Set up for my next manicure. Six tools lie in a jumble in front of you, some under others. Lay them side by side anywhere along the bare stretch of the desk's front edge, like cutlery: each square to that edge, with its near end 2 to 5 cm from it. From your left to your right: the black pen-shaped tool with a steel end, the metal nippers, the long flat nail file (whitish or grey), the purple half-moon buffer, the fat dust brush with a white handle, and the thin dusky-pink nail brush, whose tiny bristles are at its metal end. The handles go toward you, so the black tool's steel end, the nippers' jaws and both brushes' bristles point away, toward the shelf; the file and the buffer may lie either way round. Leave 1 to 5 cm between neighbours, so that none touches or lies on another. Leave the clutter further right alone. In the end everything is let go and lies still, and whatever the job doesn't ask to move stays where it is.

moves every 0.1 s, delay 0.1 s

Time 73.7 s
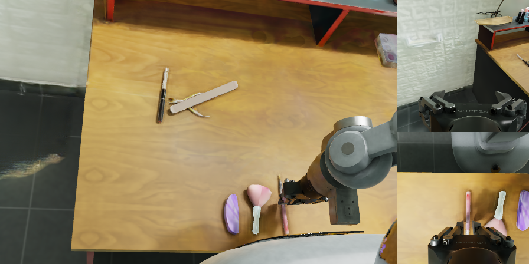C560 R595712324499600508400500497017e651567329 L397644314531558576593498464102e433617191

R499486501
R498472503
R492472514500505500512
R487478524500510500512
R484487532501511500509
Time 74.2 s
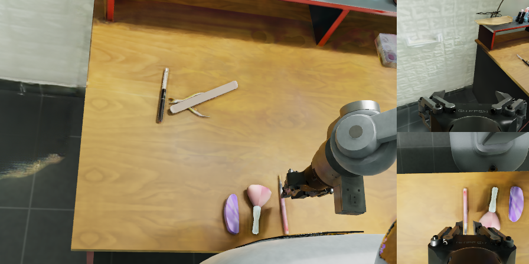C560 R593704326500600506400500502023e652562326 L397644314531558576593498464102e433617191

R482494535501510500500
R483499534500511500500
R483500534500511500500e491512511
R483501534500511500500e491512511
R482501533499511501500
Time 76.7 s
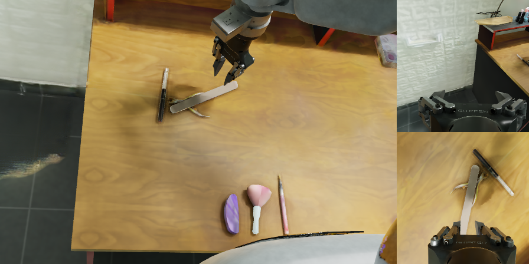C560 R557701390500600501433500574029e621583345 L397644314531558576593498464102e433617191

R498501505
R497501505500502500500
R496501505499502500500
R498501502
hold
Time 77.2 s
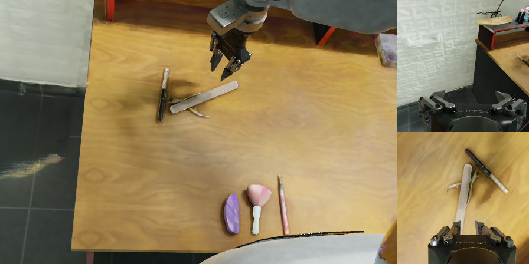C560 R556701393500600501436499577029e620585346 L397644314531558576593498464102e433617191

hold
R500501498
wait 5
R502508496500505500500
R505515492500509500500
R506520489500509500500
R506520490500509500500
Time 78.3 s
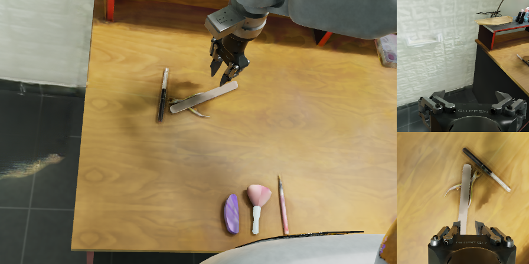C560 R557705391500600501442499582029e621587346 L397644314531558576593498464102e433617191

R504518494500505500500
R503516499
R502511501
R501507502
R500503502501500500482
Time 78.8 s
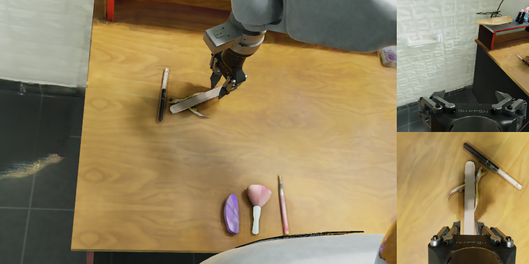C560 R558712388500600500448500585029e622591346 L397644314531558576593498464102e433617191

R501501502501500500482
R501501502500500499487
R501501502500500499492
R501500501500500500493
R501500500500500500493
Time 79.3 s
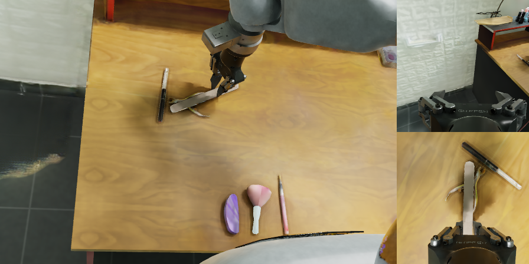C560 R558713389500600500448500585019e621591346 L397644314531558576593498464102e433617191

R501493500
R501485500
R501472502
R499464503
R498475503
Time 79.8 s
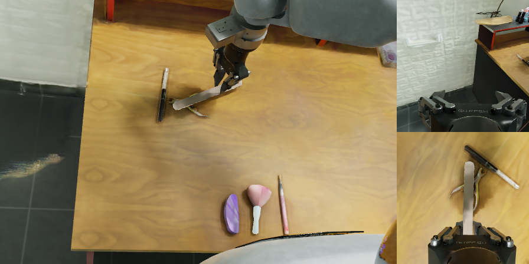C560 R558706388500600500447500585019e623588346 L397644314531558576593498464102e433617191

R499490502
hold
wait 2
R499499487500493500490
R497499475501485500490
R495500468501481500490
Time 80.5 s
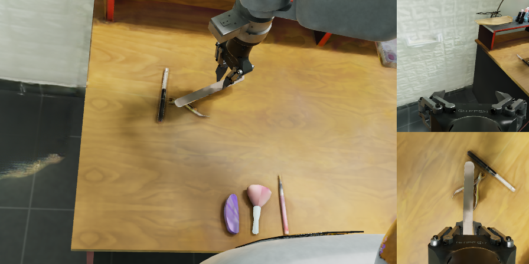C560 R558702386500600501442500581019e624584345 L397644314531558576593498464102e433617191

R495500466500481499490
R496499467500482499490
R496499468500482500490
R496499468500482500490e506496498
R496500467501482500490
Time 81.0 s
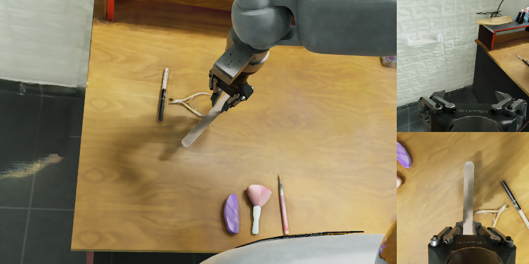C560 R556702369501600502418500558019e626579343 L397644314531558576593498464102e433617191

R495500465500481500490
R495499466500481500490
R496499468501482500490
R495500466500481500490
R495503466500481500490
